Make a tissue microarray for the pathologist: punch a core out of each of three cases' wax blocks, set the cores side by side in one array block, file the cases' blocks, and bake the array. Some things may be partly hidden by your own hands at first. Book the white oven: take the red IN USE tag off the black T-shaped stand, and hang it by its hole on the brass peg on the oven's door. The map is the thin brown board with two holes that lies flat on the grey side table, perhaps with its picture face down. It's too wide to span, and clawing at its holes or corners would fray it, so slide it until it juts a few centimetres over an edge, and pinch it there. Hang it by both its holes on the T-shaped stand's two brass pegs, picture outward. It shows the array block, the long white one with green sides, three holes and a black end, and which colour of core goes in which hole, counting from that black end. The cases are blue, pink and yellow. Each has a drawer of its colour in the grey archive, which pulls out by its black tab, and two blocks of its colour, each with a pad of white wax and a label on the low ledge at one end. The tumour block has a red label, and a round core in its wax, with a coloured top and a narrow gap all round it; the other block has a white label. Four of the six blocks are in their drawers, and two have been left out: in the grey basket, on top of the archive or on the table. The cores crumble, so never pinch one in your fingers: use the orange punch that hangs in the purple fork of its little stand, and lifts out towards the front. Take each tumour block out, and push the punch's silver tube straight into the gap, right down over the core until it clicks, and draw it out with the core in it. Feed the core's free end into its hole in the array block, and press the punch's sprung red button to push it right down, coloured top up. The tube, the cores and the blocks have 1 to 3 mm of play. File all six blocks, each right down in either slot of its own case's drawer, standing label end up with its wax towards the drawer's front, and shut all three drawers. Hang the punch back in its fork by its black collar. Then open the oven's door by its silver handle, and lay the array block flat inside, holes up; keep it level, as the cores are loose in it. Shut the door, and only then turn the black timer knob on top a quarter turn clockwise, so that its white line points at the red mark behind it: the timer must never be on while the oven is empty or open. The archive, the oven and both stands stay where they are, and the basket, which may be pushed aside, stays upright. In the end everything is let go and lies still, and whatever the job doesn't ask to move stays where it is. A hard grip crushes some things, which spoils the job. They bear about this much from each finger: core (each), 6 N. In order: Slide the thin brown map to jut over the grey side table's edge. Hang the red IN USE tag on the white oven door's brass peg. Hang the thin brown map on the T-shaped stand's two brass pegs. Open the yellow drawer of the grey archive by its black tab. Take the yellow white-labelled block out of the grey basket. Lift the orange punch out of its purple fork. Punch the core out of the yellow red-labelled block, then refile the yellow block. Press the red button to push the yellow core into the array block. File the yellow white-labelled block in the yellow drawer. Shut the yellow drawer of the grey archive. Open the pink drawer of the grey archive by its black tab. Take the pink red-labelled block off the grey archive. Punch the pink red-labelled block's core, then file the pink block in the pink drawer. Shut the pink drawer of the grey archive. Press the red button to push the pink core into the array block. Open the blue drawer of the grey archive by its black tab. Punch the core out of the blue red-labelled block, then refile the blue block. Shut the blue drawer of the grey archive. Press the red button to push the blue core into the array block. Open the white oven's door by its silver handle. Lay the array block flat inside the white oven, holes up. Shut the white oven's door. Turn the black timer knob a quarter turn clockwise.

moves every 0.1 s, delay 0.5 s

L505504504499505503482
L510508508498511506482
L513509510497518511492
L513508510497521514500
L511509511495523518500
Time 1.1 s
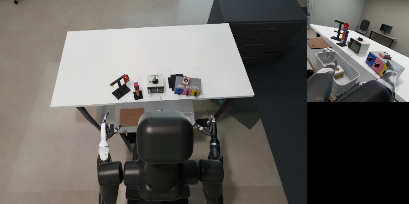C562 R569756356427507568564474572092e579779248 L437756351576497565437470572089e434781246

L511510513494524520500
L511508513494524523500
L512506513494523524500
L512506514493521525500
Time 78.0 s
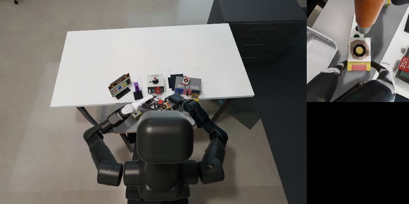C562 R519776387464593493451487586043e590758326 L505746376591509460541482590021e411752325

L499502501
L499501501
L499501501
L499500501
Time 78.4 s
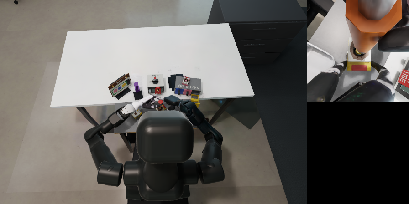C562 R513777384461592490449488585043e585761326 L505748377592509461540482590021e412753325

hold
hold
L499502501500497498490
L500502501500495496490
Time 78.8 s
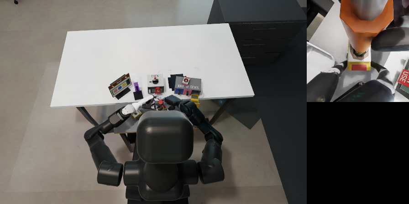C562 R513777384461592490449488585043e585761326 L506749377591508460540483590021e412753325

L500506499499497497490
L502506497
L502505499
L502505500
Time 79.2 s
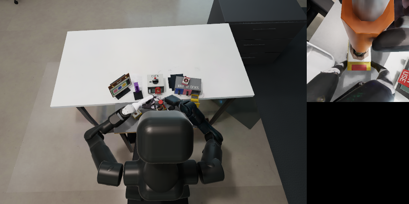C562 R513777384461592490449488585043e585761326 L505748377592507461539483590021e412753325

L502505501500501501490
L501505501
L501506501
L501509501
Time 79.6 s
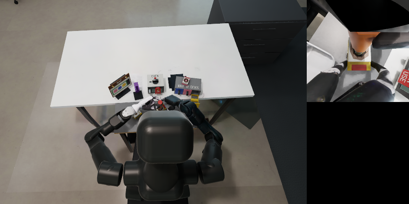C562 R513777384461592490449488585043e585761326 L505750377593504465536483592021e412755323

L501508501
L500510502
L500510502
L500508501
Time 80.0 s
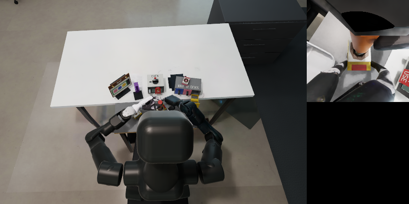C562 R513778384461592489450489586043e585761326 L505751378593504464536482592021e413756323

L500509501
L500511501
L500511501
L500508501
